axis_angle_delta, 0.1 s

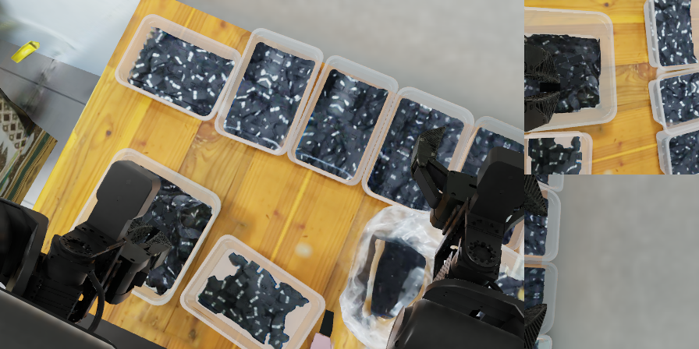R 501 -240 129, 83 10 -55, 14 -99 3, 95. L 183 79 104, 36 -4 -93, -7 -100 1, 11. Camera 178 -88 960, 17 9 -98, 47 -88 0

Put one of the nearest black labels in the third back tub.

left position: 2.6 -1.3 0.5; rotation: -0.13 -0.84 -0.53 1.7; gripper: 0.7
